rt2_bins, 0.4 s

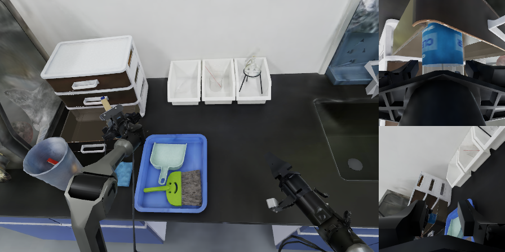R 317 -170 232, 86 51 -7, 16 -39 -91, 44. L 524 389 134, 61 62 -49, -71 71 2, 84. Camera -8 -4 852, 58 11 -81, 7 -99 -9

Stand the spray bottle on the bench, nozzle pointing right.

0 128 128 128 128 128 128 123 128 128 128 128 128 128 0
